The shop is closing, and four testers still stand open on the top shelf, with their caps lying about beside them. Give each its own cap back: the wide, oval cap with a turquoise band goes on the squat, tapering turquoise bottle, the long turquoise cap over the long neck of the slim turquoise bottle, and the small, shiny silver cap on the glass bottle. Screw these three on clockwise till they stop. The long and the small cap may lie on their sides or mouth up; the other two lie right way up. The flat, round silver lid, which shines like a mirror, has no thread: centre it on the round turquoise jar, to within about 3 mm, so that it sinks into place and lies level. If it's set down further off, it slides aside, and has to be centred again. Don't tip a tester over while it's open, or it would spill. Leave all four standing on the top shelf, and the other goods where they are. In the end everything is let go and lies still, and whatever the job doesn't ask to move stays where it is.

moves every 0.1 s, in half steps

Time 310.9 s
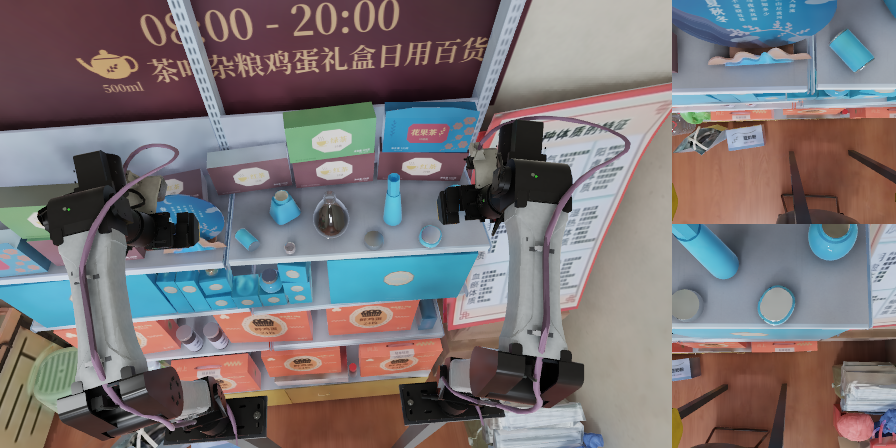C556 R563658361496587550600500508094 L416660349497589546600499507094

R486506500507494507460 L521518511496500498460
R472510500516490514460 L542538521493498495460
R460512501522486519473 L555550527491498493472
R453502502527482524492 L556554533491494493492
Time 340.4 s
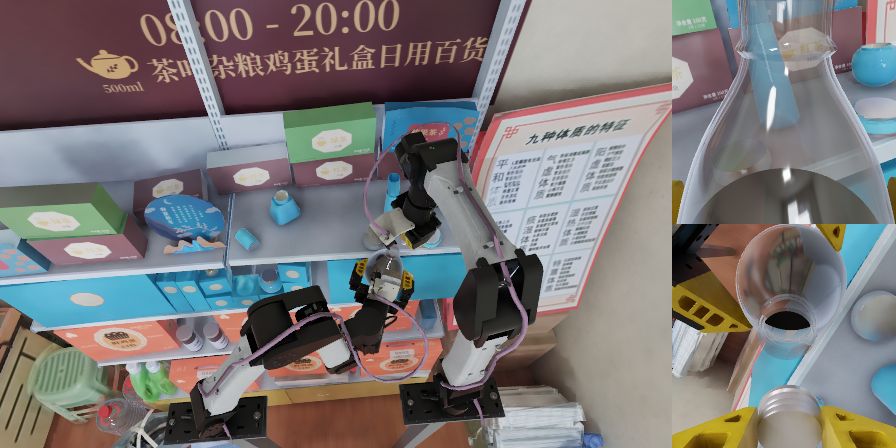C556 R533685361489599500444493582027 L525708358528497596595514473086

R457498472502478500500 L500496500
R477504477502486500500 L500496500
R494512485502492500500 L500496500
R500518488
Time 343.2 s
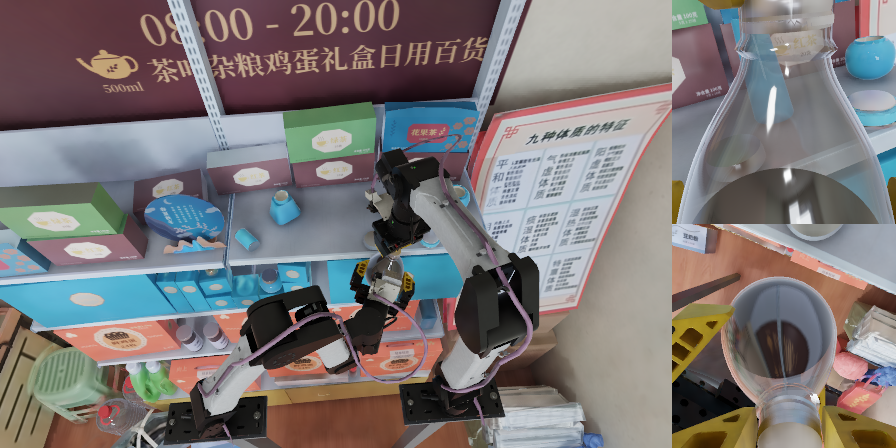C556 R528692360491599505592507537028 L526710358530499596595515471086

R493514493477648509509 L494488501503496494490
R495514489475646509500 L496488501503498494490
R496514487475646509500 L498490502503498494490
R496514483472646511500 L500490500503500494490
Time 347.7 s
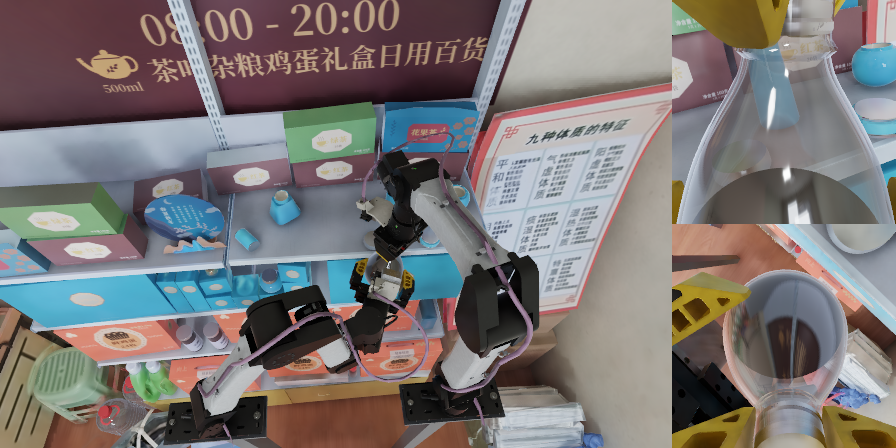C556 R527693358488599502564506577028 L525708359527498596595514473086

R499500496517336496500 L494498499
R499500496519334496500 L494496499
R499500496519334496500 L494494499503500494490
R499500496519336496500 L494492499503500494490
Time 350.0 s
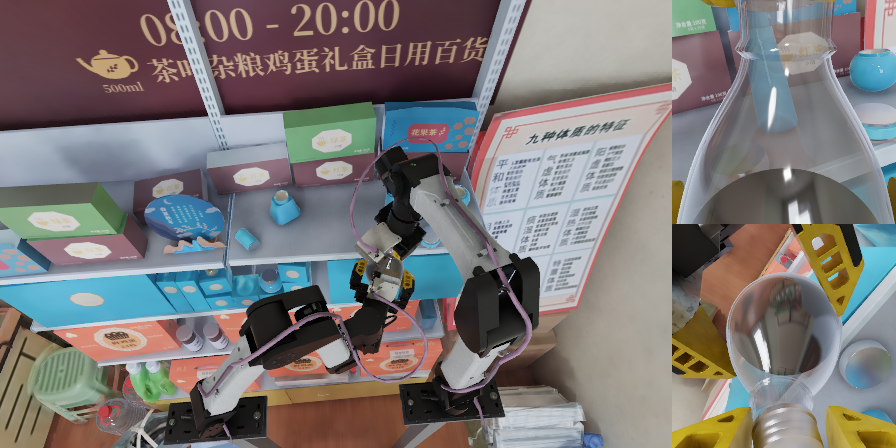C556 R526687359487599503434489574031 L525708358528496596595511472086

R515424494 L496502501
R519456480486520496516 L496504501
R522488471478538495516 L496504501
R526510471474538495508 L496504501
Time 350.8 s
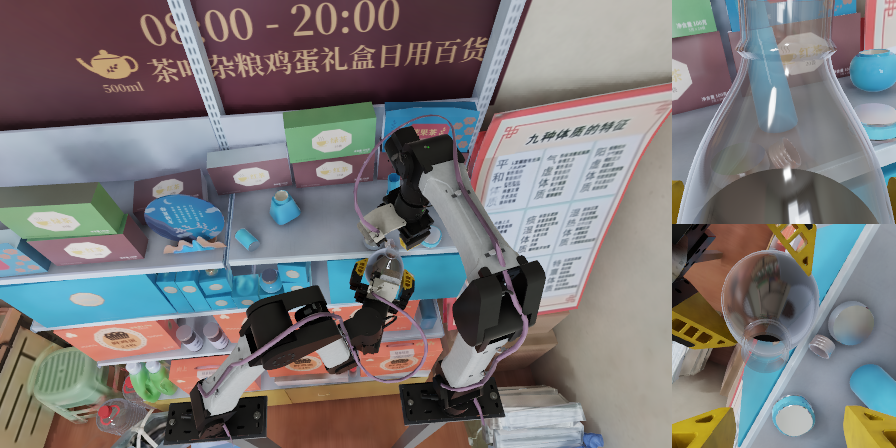C556 R529679361486599506448488585047 L525708358528496596595512473086

R526510487486512496500
R520510484486510496500
R516508484488506497500
R510506481488504497500
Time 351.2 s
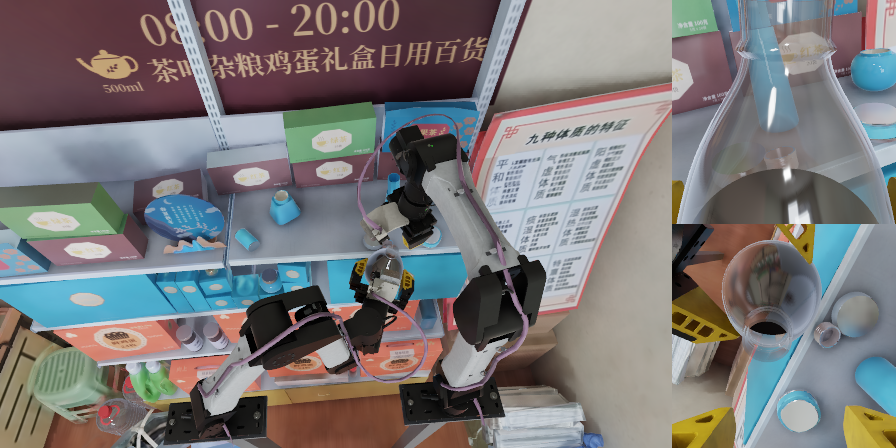C556 R531679361487599505451489586047 L525708358528496596595512473086

R510506481488504497500
R510508481488504497500
R510506481488504497500
R510506483488504497500
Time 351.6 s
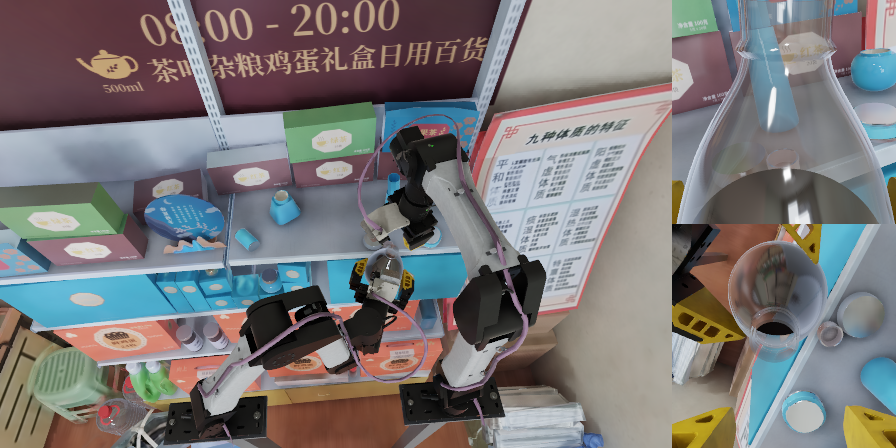C556 R532680360487599503451491587047 L525708358528496596595512473086

R508506487492502497500
R505504493
R502502496
hold
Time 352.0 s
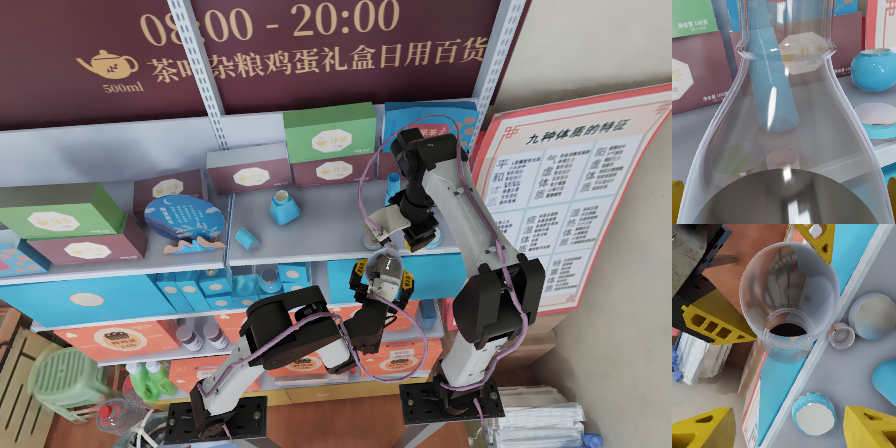C556 R532680359488599501452494587047 L525708358528496596595512473086

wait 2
R506494501499514504500
R512486503501530506500
R513478506501540510500
R509470505502544514500
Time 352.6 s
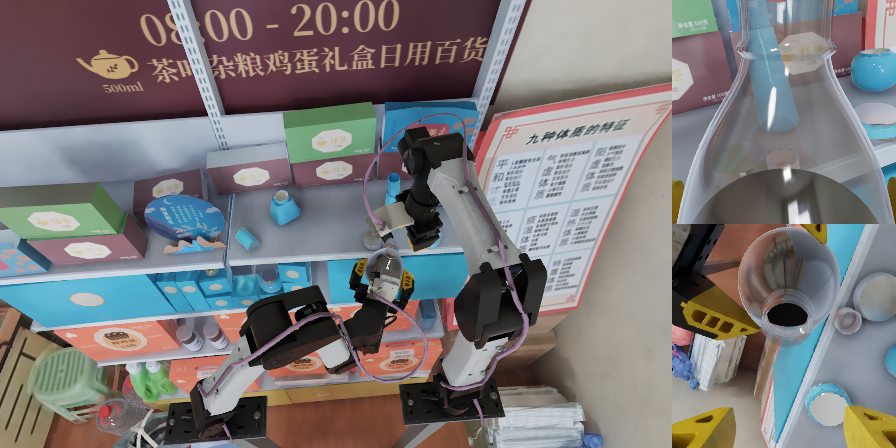C556 R535680360488599501465495593047 L525708358528496596595512473086

R505466505504542515500 L488480515500510500490
R502462502506538515500 L474458527500520498490
R500462500506534515500 L467440536501526494490
R500460500506534515500 L468438548499530492490
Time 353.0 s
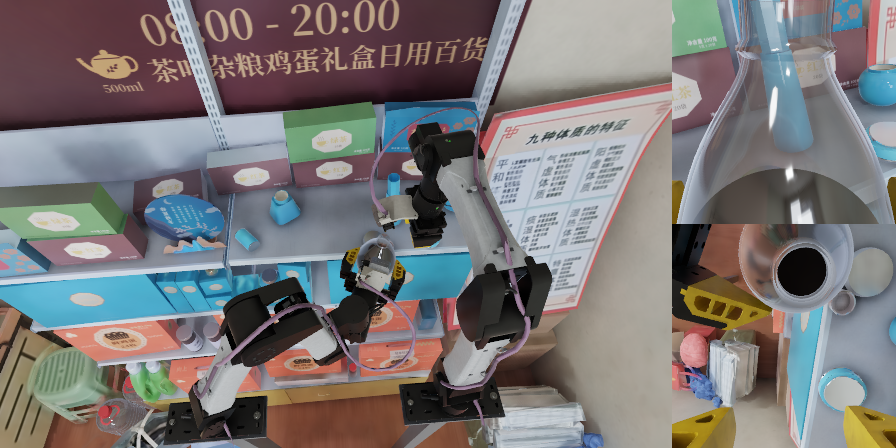C556 R537678361485599503482494598047 L520702362532496595594512469086

R500460500506534515500 L478450550499536494490
R500462500506532515500 L488468545496540498490
R500462498506532515500 L492482547494542499490
R500462498506532517500 L493486552492542499490
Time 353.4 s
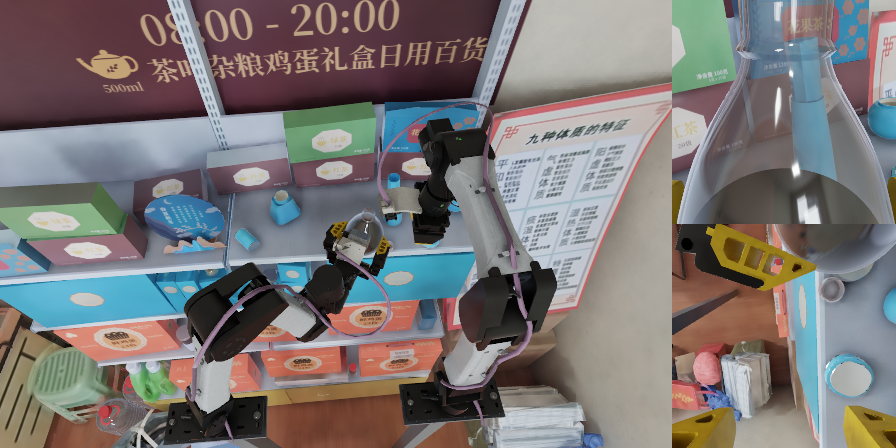C556 R539675362482598507501493600047 L512692374543494590590508457086

R500460500506532517500 L495484552492542497490
R496466499506522513500 L495486558495542495490
R490472497507512511500 L498482564497542492490
R489476495507504509500 L500480564499540490490
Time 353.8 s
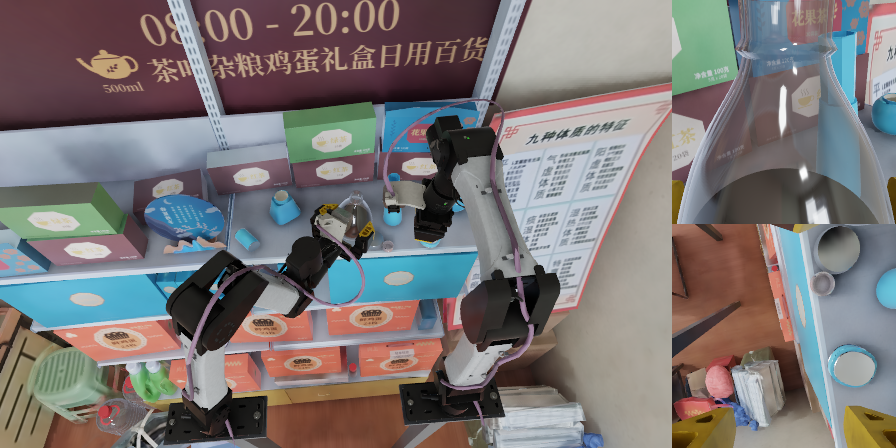C556 R540674362479597510513493599047 L506690385555497583583505445086

R489478495507502507500 L502498565499538492490
R490478497507500507500 L504526567497536494490
R490480497507500507500 L506550565492534497490
R490482499505498505500 L503560559490530499490
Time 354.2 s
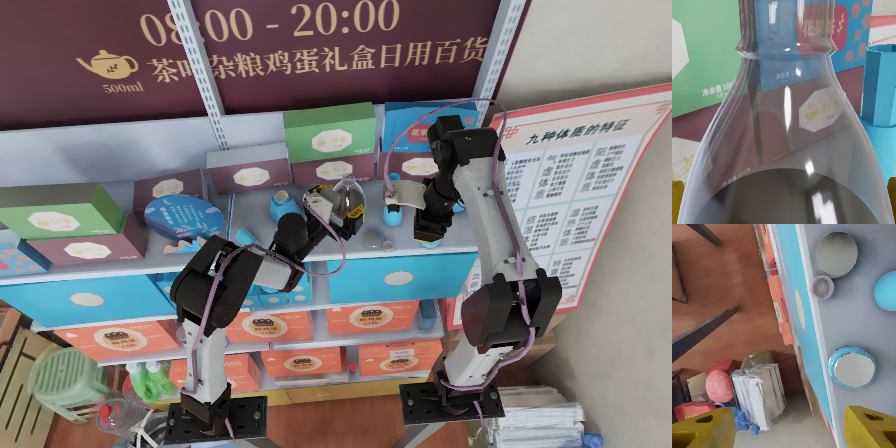C556 R540672362478597511514492599047 L503692397565495576576502435086

R494486499503498504500 L502552549494526497490
R496492501 L505538539497524496490
L506530529499520496490
L508528519501514494490
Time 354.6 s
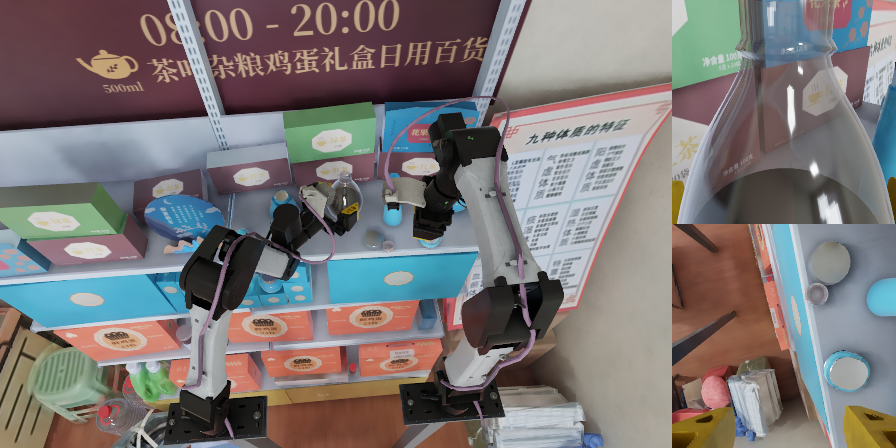C556 R539670362476596513514490599047 L502697403571498571571500429086

L509528511501510496490
L509528507501508496490
L507518507503506494490
R500504498 L505514509505504495490
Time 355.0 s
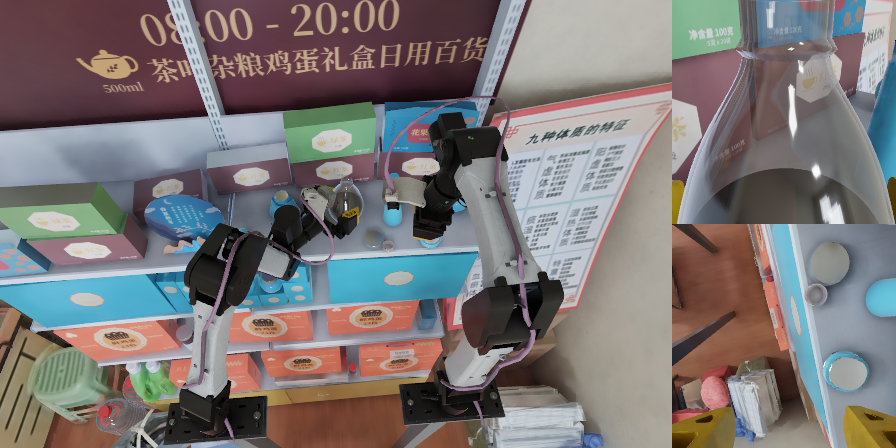C556 R539670362476596513514490599047 L502702403573500568568498427086

R500504498 L503512510507502495490
R500504498 L503514510507502495490
R500504498 L501516508507502495490
R500504498 L501512508507502495490
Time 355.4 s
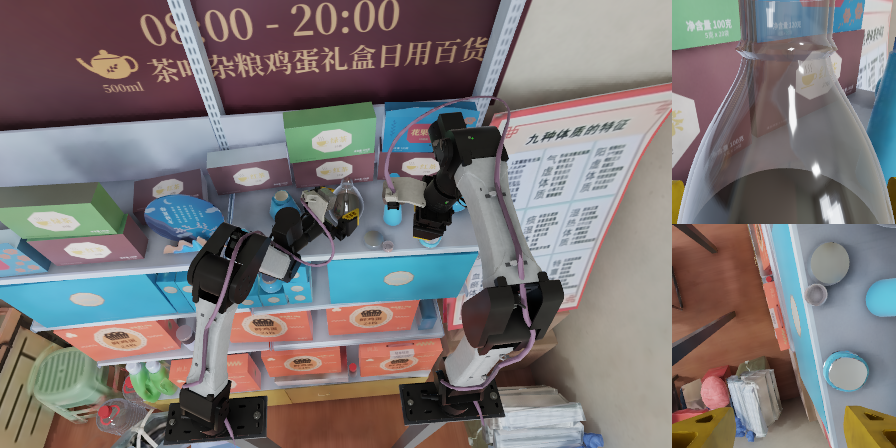C556 R539670362476596513514490599047 L503703403573499568568499427086

R500504498 L501510508505502495490
R500504498 L501510508505502495490
R502502498 L501510508
R502504498 L501510510
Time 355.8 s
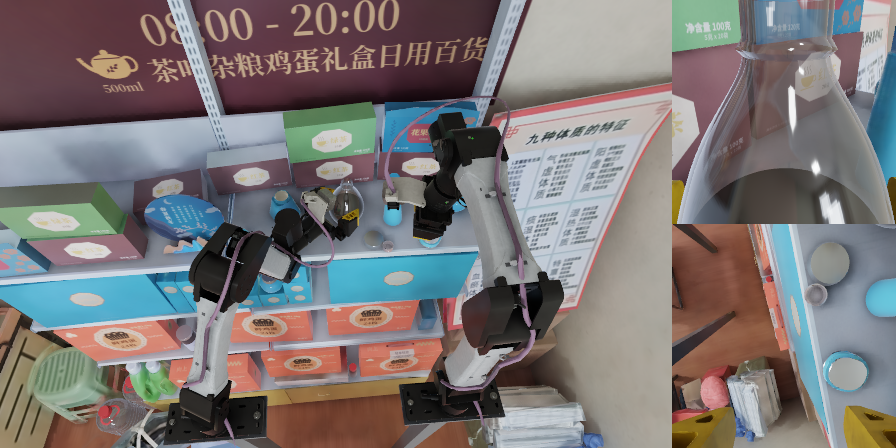C556 R539670362476596513513490599047 L503703403573497568568499427086

R500502498 L501510510
R500502498 L499508508
L500508502
L500508500
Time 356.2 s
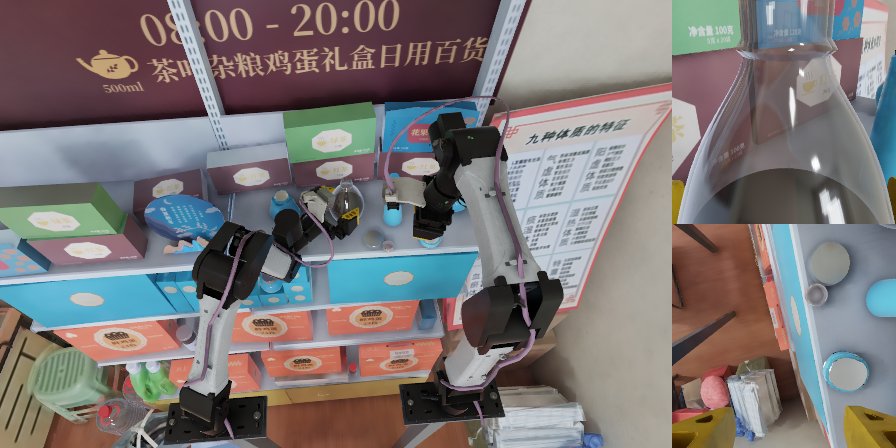C556 R539671362476596513513490599047 L503704404574494567568499426086

L500508500
R501500496 L500508500
R501500496 L500508500
R501500496 L500508500
R501500496 L500506500
R501500496 L500506500
R502500496 L500508500
R502500496 L500506500
R501500496 L500506500
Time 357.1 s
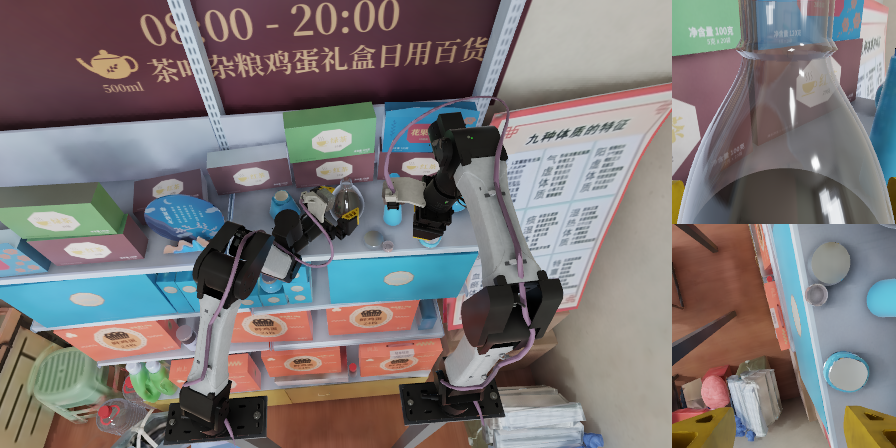C556 R539671362476596513513490599047 L503704404574494567567499426086

R495528507499510504500 L500506500498500502514
R492556517499520508500 L500506500498500502510
R489566527501524510500 L500504500496500501509
R483562554514530514500 L482508484492500503500
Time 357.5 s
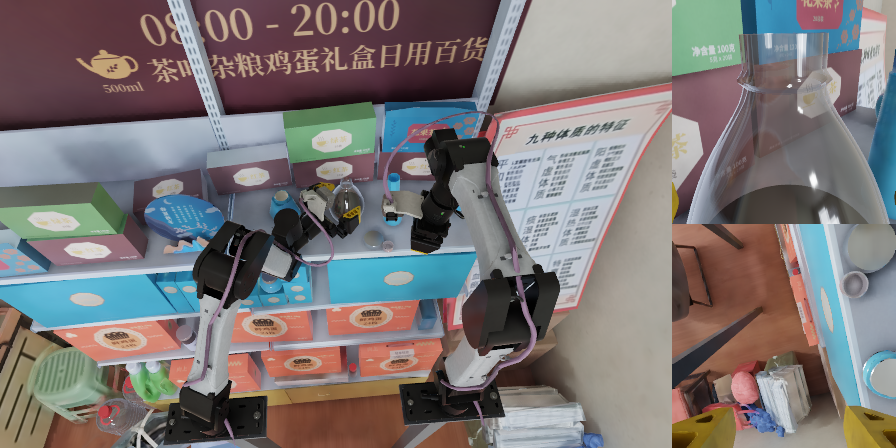C556 R539681359476597502520502598047 L503701405574491567567501426094

R478558576524534517500 L464508465489500505500
R478552578528532518500 L455504458489500505500
R475554584528534518500 L454482450496502501500
R475550586530534518500 L460470449500506500500
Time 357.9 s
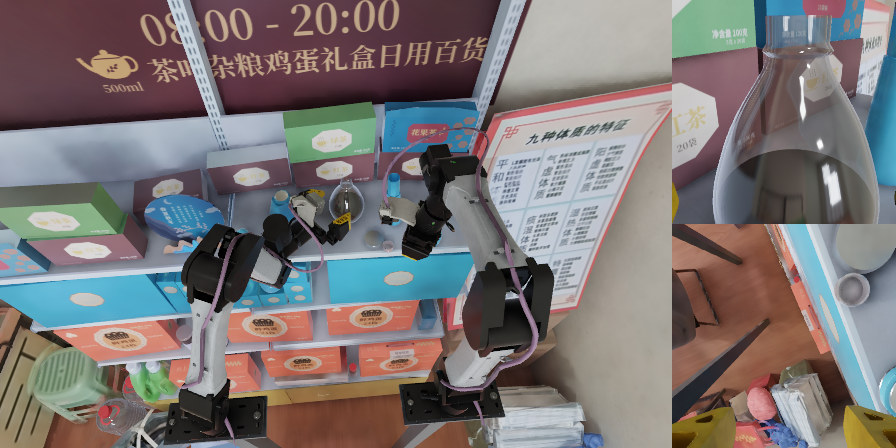C556 R537692362473596504534505594047 L496702399573495568568499427094

R477550584528532518500 L464474447500508502500
R480528574528524516500 L477482461498508502500
R481522572526520515500 L485488462496510501500
R481522568524518515500 L489494460494514503500
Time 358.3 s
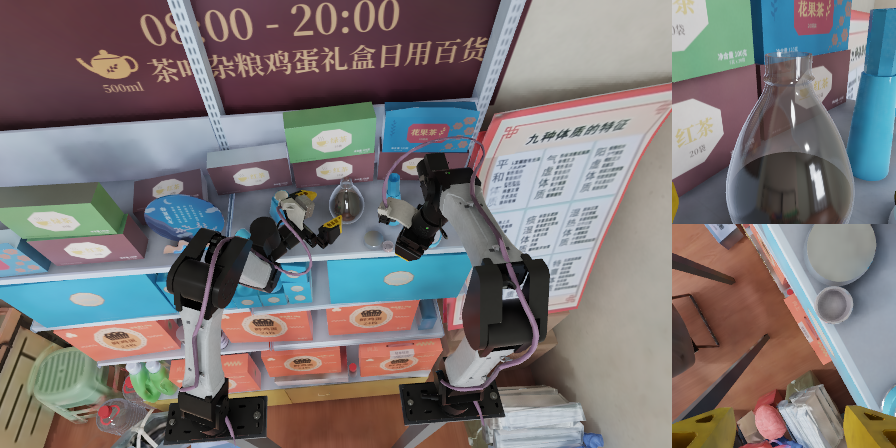C556 R536698366471595510543504590047 L492698395575493566566500425094

R482528562523518513500 L487496456494514503500
R484528559521516513500 L487494462494514503500
R486522559519514510500 L490498465494512503500
R487518557519512510500 L494502469492512503500
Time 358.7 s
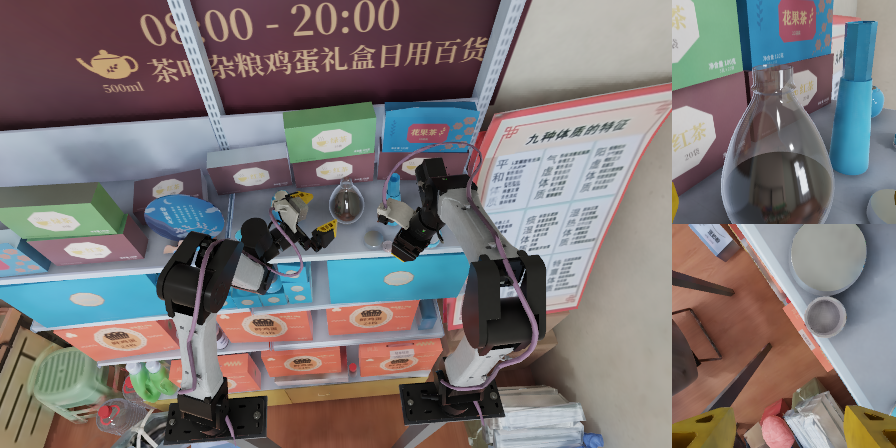C556 R535703368468594513549505587047 L489695391579493561562502421094

R487516555519510510500 L496506469492510503500
R487518551519510510500 L494506471492510503500
R488518549519510510500 L494508471490508503500
R490514547519510508500 L493508475490506503500
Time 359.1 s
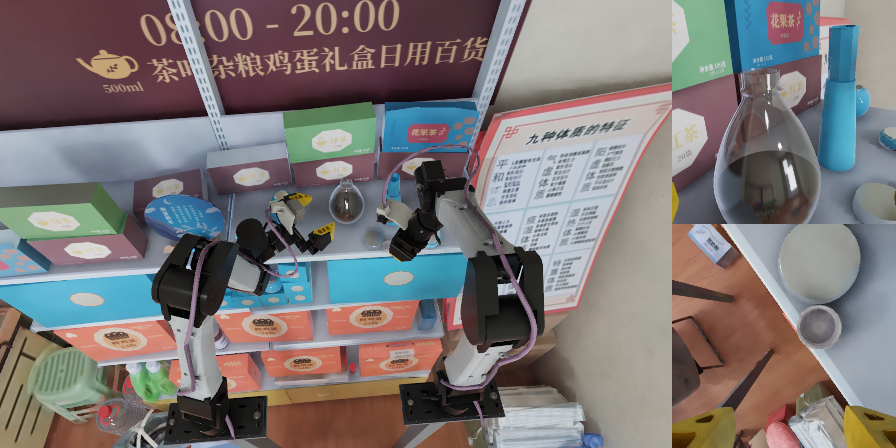C556 R534705370467594514552506585047 L488694389581493559559502419094

R490508545519508506500 L497508479490506503500
R492502545519506506500 L498512484490504503500
R492500543517504506500 L500516488488502502500
R491502541517502506500 L500516488488502502500
